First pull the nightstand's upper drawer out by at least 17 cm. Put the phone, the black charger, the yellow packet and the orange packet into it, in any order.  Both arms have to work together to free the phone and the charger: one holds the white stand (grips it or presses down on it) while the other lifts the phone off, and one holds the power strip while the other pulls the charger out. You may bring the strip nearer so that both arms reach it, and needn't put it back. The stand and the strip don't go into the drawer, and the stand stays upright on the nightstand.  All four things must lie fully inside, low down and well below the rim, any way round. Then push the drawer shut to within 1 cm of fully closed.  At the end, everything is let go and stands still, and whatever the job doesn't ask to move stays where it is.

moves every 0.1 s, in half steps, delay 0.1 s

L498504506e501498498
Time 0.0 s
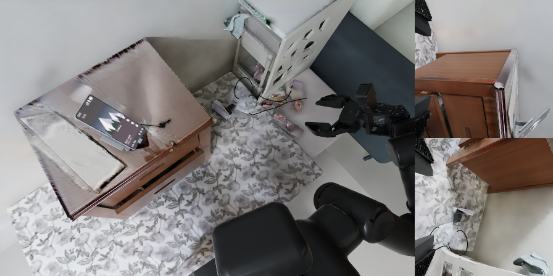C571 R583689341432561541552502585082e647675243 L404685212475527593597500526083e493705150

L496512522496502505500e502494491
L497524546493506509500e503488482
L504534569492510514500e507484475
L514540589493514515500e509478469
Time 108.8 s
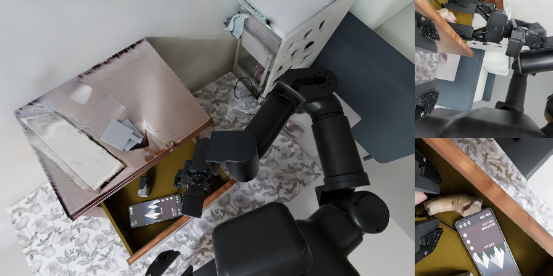C571 R484701275482597484403485519041e562636329 L484677227568514572573483434040e499668119

hold
hold
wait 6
R507482511e512490501
R525436532498502499500e545466507
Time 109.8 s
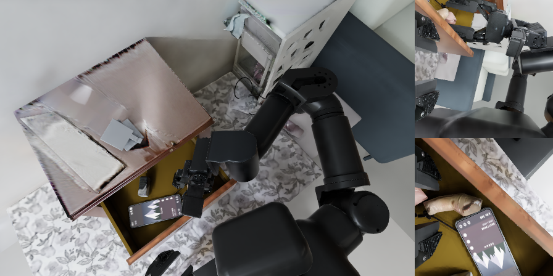C571 R485700276482597484403486519047e564635329 L484677227568514572573483434040e499668119

R548380552e582442508
R561350558e603432501
R566358546504500505500e598442495
R546404528504498505500e567464491
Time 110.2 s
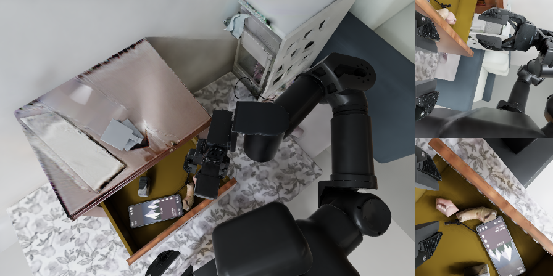C571 R496678285484597483403488520047e578626330 L484677227568514572573483434040e499668119

R519458512e529486495
R503492502
hold
hold
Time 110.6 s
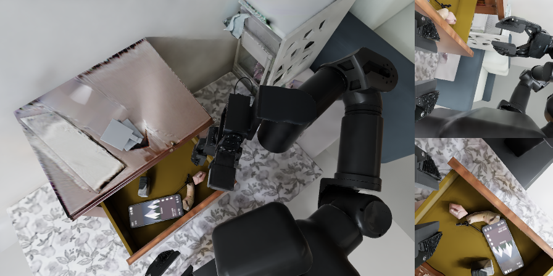C571 R500669287482597484403486519047e585622329 L484677227568514572573483434040e499668119

hold
L492518504503498500500e501514506
L482558514e495538516
L482592524e486556525
L496580522500502497500e486548522
L506536512e493524512
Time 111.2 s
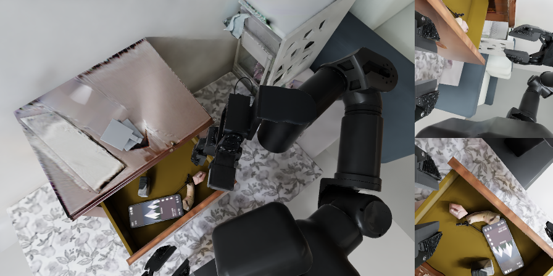C571 R500669287482597484403486519047e585622329 L481690229567515573574483435040e498674122

L506506505
L503500502
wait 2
L494500511504500498500e491510505
L471500538508494496500e471532515
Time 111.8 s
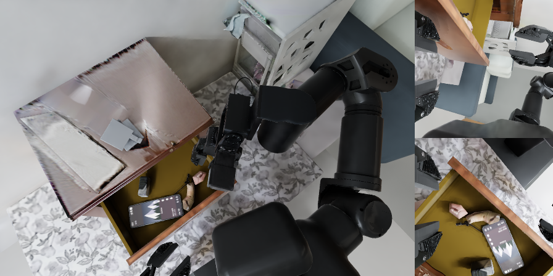C571 R500669287482597484403485519047e585622329 L481692231568514572574483435040e495679124

L442500574512486494500e445556531
L418502606513480493500e422570548
L407502623511480493500e403572564
L404500630508482493500e394564575
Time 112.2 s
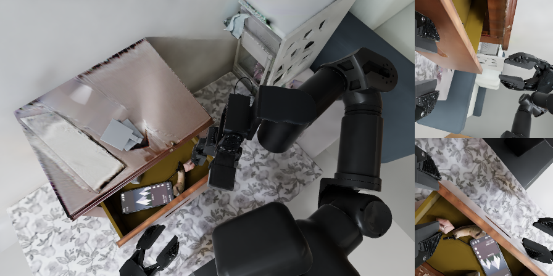C571 R500669287482597484403485519047e585622329 L468693247560506580580484442039e485687130

L406498627505484496500e394548578
L415498613501484498500e405530570
L433498590497488500500e423516557
L460498555499494502500e452506536
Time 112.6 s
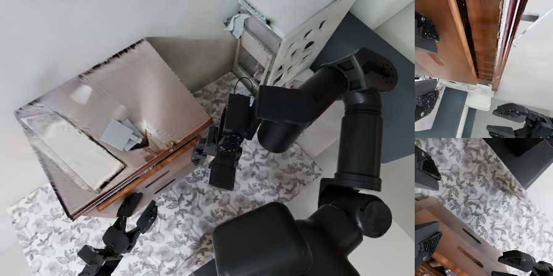C571 R500669287482597484403485519047e585622329 L450693271549503587586483452039e466696143

L484496523e481502515
L498498506
hold
hold
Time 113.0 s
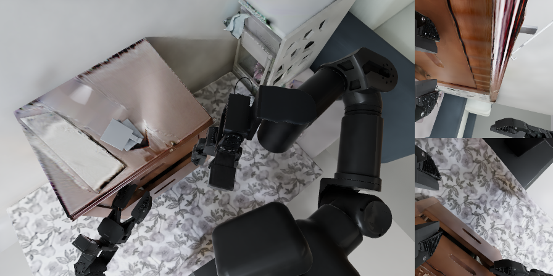C571 R500669287482597484403485519047e585622329 L446693276548503588587483453039e461696147

hold
L512492484e512494484
L534478456e537484455
L534474446e545478449
L515488468e526486470
L499498489
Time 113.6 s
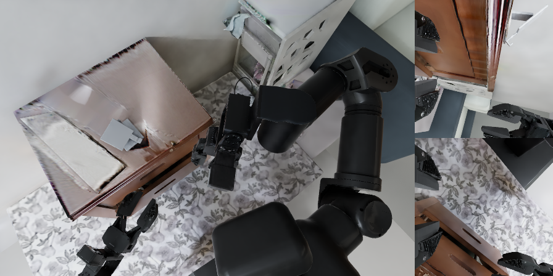C571 R500669287482597484403485519047e585622329 L453690269549503587586483453040e466694141

L495496496
L495496496
L496496499
L494498498
L496498499
hold
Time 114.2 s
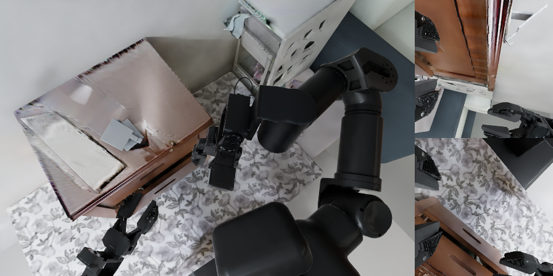C571 R500669287482597484403485519047e585622329 L453690268548503588587483453040e467694140

hold
hold
hold
hold
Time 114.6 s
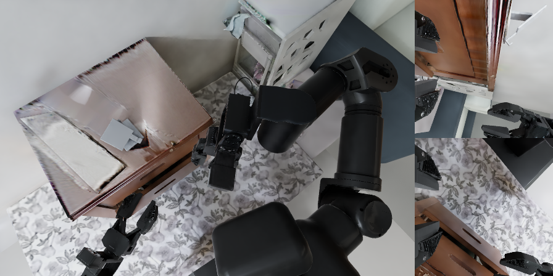C571 R500669287482597484403485519047e585622329 L452689268548503588587483453040e467694140

hold
hold
hold
hold
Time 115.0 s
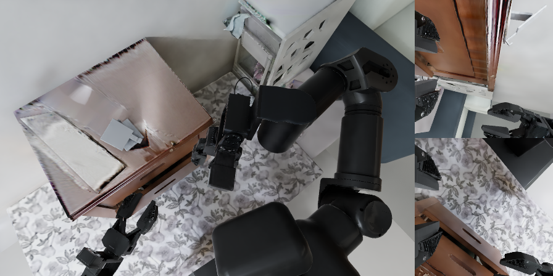C571 R500669287482597484403485519047e585622329 L452689268548503588587483453040e467694140

hold
hold
hold
hold
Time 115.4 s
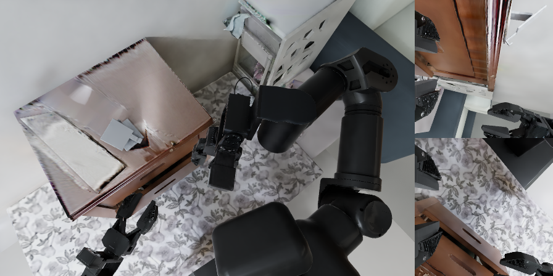C571 R500669287482597484403485519047e585622329 L452689268548503588587483453040e467694140

done
